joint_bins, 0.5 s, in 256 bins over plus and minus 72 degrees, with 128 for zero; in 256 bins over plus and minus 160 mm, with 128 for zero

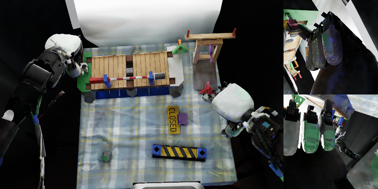R joints -49 -42 52 -4 38 -59, 418 -177 90, -11 58 -81, -86 -46 -22, 95, tips 46 138 67, 53 16 78, 29 84 -6, 46 77 -14, 60 74 -27. L joints 11 -68 92 22 18 33, 577 252 109, -8 -44 -89, 100 2 -10, 19, tips 26 -92 77, 28 -51 82, 19 -76 9, 36 -75 -1, 51 -74 -12. Camera 165 -7 924, 36 6 -93, 1 -100 -6

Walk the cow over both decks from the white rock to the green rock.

128 128 128 128 128 128 255 128 128 128 128 128 128 128 128 128 128 128 128 128 128 128 128 128 128 129 128 127 103 127 123 129 128 132 129 128 128 128 128 128 128 128 128 128
